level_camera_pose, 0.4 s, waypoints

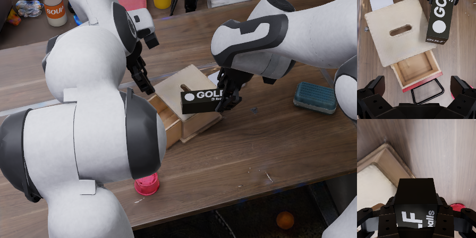R 108 1045 848, -34 94 -6, 10 -3 -99, 39. L -81 959 851, 33 94 9, 29 -1 -96, 85. Camera 1212, 0 80 60, 100 0 0
R527761462466594494510497401039 L480740463533594509529499404085

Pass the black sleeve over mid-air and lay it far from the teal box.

R509759468467594492523500403000 L482747463533594510529500404085
